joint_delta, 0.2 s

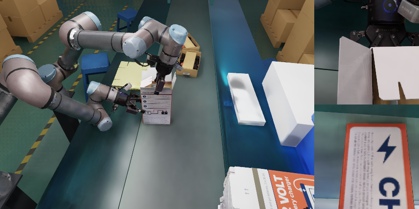R joints 131 -41 95 -203 -122 18, 607 210 111, 90 8 -42, -9 100 0, 69. L joints 71 -51 41 -64 -97 -24, 678 180 288, -28 -2 -96, -11 99 1, 87. Camera 789 -594 961, -10 70 -71, 99 14 0

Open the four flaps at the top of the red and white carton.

R500500500500500500460 L499490517492500499501
